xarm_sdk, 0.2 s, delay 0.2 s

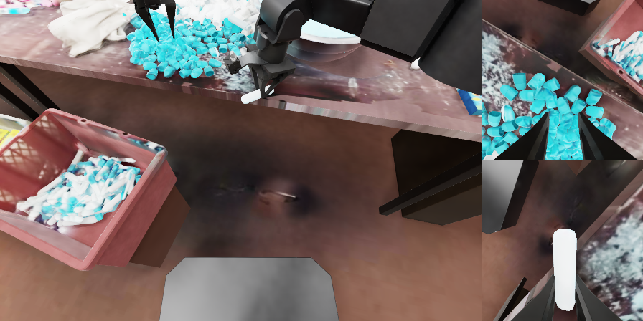R 627 -26 14, -6 12 -99, 89 46 0, 20. L 703 197 107, -17 -6 -98, -30 95 0, 31. Base. Camera 220 24 384, 49 0 -87, 0 -100 0
right.set_servo_cartesian([626.5, -25.5, 13.9, 179.8, -7.9, 117.2])
right.set_gripper_position(166)
left.set_servo_cartesian([702.6, 197.5, 107.4, -179.9, -10.6, -162.3])
left.set_gripper_position(265)
base.move(0.0, 0.0, 0.0)

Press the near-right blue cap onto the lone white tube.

right.set_servo_cartesian([625.5, -16.3, 51.8, 180.0, -12.2, 116.2])
right.set_gripper_position(0)
left.set_servo_cartesian([704.5, 192.9, 106.0, -180.4, -9.7, -161.9])
left.set_gripper_position(262)
base.move(0.0, 0.1, 0.1)
